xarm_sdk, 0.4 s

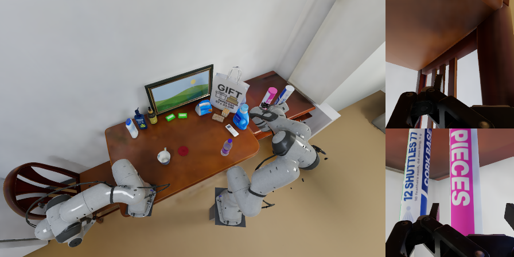R 686 -604 253, 83 -19 -53, 23 97 0, 88. L -146 872 -260, 51 58 -64, -83 53 -18, 89. Camera -197 -36 1244, 52 2 -85, 7 -100 2
right.set_servo_cartesian([686.2, -603.9, 253.4, 179.9, 58.1, 166.7])
right.set_gripper_position(847)
left.set_servo_cartesian([-145.7, 871.5, -260.2, -164.1, 48.6, -110.5])
left.set_gripper_position(850)

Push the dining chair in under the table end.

right.set_servo_cartesian([686.1, -604.1, 253.4, 179.9, 58.1, 166.6])
right.set_gripper_position(850)
left.set_servo_cartesian([-146.6, 865.0, -248.0, -163.8, 48.2, -110.5])
